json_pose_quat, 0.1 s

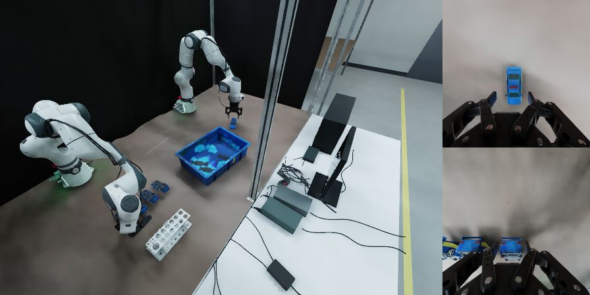R 523 -526 32, -46 -1 -89, 1 -100 0, 65. L 481 580 80, 0 1 -100, 90 44 0, 78. Camera 1220 -664 1020, -43 61 -67, 82 58 0
{"right": {"position": [0.523, -0.526, 0.032], "rotation": [0.004, 0.971, 0.005, -0.239], "gripper": 0.065}, "left": {"position": [0.481, 0.580, 0.080], "rotation": [0.002, -0.528, -0.849, -0.002], "gripper": 0.078}}

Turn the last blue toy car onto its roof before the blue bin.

{"right": {"rotation": [-0.001, 0.971, 0.005, -0.238], "gripper": 0.066}, "left": {"position": [0.481, 0.581, 0.080], "rotation": [0.002, -0.527, -0.850, -0.002]}}
